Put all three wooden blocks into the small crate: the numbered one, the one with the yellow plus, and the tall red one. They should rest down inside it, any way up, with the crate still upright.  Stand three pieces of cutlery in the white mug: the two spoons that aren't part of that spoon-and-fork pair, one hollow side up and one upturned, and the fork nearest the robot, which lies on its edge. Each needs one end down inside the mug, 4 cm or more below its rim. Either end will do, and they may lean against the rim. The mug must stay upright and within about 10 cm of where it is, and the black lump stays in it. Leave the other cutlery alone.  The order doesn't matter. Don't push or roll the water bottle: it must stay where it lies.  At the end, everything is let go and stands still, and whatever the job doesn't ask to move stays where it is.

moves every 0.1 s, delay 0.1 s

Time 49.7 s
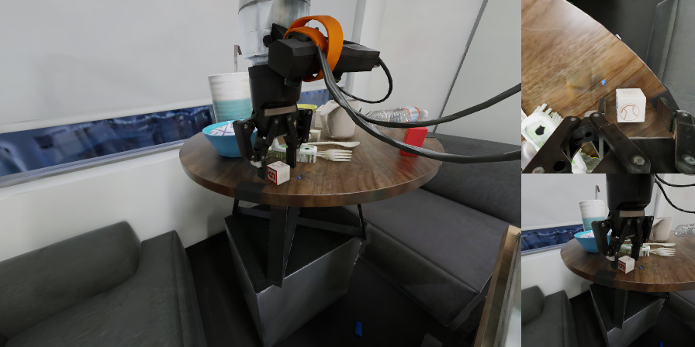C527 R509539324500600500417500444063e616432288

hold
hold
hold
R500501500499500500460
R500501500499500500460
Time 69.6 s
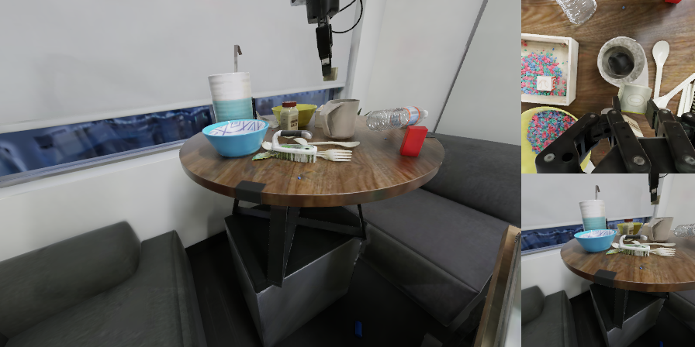C527 R550501390517598494463501407032e617433304

R526513532500501501490
R520510528
R521512530
R522515532501500502490
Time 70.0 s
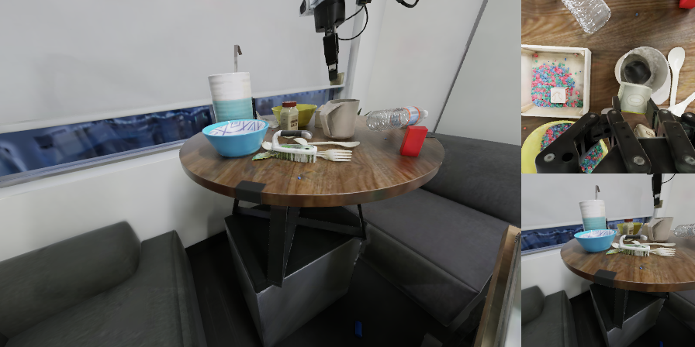C527 R557504396517598491460499408032e617434307

R526518536
R521515531502500501490
R522517531
R523519532502500501490
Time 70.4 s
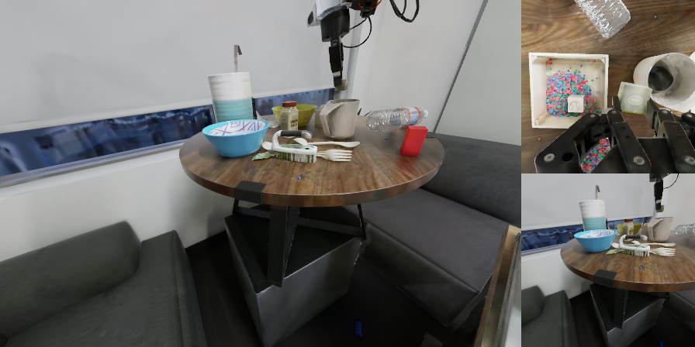C527 R564509404517598490457498410032e617435310

R526522535
R522518529502500501490
R522522529
R521526528503499500490
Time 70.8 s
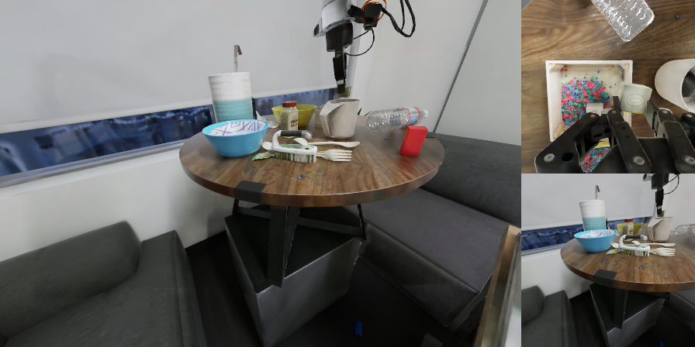C527 R570515412516598490455498411032e617437314

R522530530503499500490
R519525523
R514528516
R510527511502497501490
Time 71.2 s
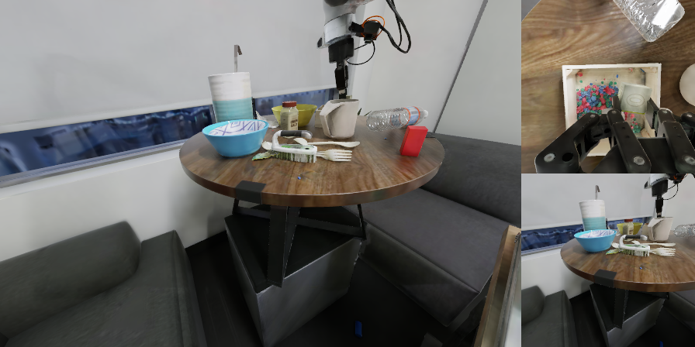C527 R575523418516598490453499412032e616438318

R507527507502497501490
R507525506502497501490
R507520505502497501490
R507517504502497501490
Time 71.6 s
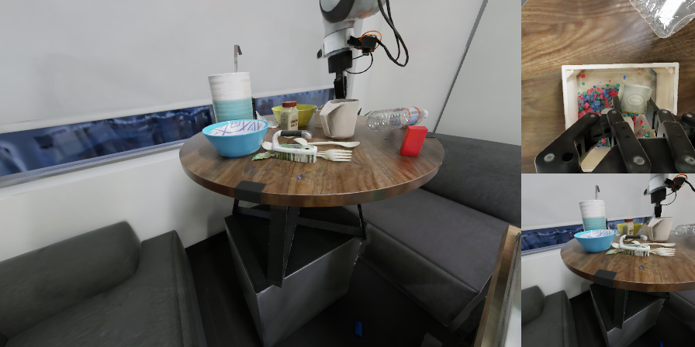C527 R575530419516598490453498412032e616439320

R506514504503497501490
R506512504503497501490
R506512503502497501490
R506512503502498500490
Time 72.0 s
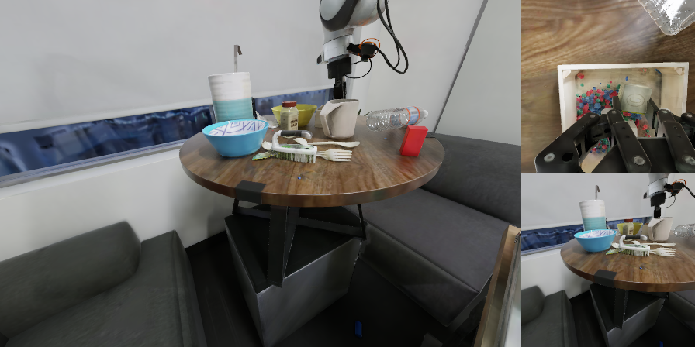C527 R575533419516598490454498411032e616440321

R506512504502498500490
R506510504503498500490
R506508504503498501490
R506505504503498501490
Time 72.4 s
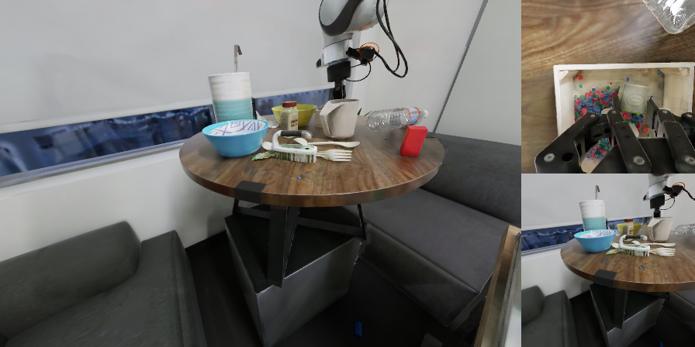C527 R575536419516598490454498411032e615440321

R506503504503498501490
R506502503502498500490
R506502503502498500490
R506502502
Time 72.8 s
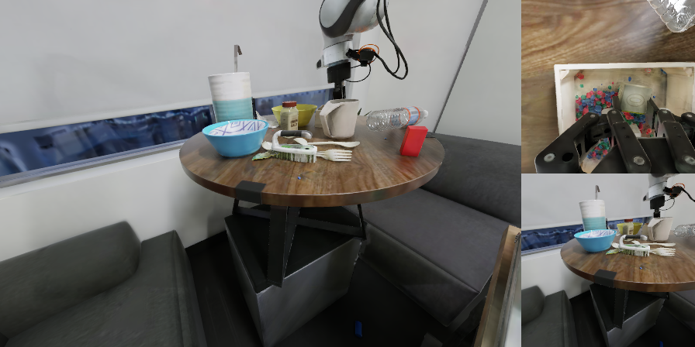C527 R576536420516598491454499411032e615440321

R504501501
R503499499
R501498498
R500497497
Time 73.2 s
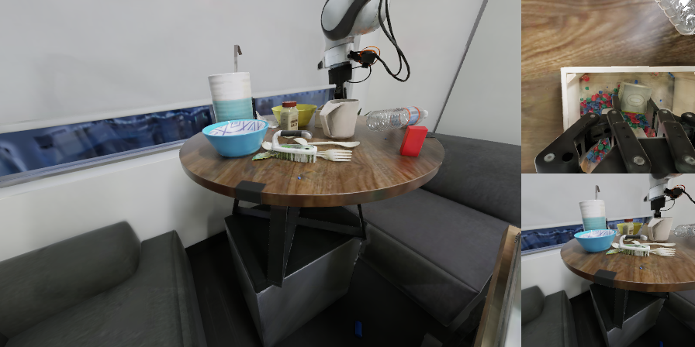C527 R577537421516598492455500411032e616440321

R499497498
R499498498
hold
hold
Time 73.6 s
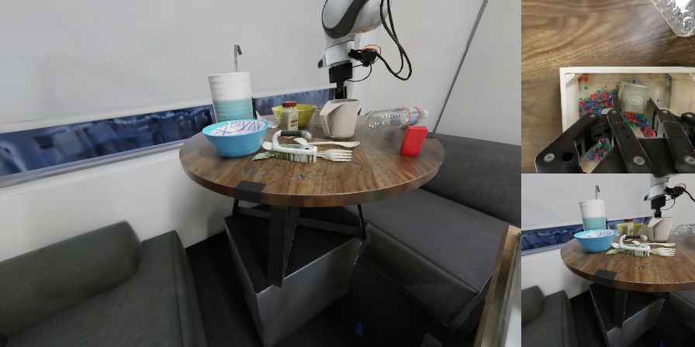C527 R577536420516598492456500410032e616439320

hold
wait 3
R500500501500500500514
R500501501500500500509
R500501501500500500509
